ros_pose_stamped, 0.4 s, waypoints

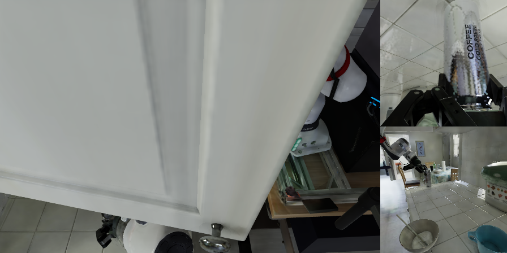R 614 333 138, 50 -48 -72, 70 71 1, 52. Camera 422 614 819, -3 -66 -75, -100 4 0
pose: {position: {x: 0.6143, y: 0.3331, z: 0.1376}, orientation: {x: 0.355, y: 0.856, z: -0.138, w: 0.350}}
gripper: {position: 0.0522}

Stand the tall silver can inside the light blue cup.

pose: {position: {x: 0.6056, y: 0.2574, z: 0.1886}, orientation: {x: 0.377, y: 0.847, z: -0.156, w: 0.341}}
gripper: {position: 0.0518}
